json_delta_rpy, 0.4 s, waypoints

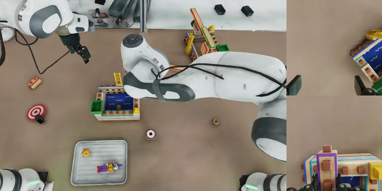R 435 37 128, 1 -1 -100, -100 -2 -1, 32. L 542 300 243, -1 -1 -100, -59 -81 1, 88. Camera 11 -1 904, 45 0 -89, 2 -100 1

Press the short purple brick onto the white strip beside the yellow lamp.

{"right": {"position": {"x": 0.1, "y": -1.3, "z": -11.8}, "grip": 0.00}, "left": {"position": {"x": -0.2, "y": -0.1, "z": -0.1}}}
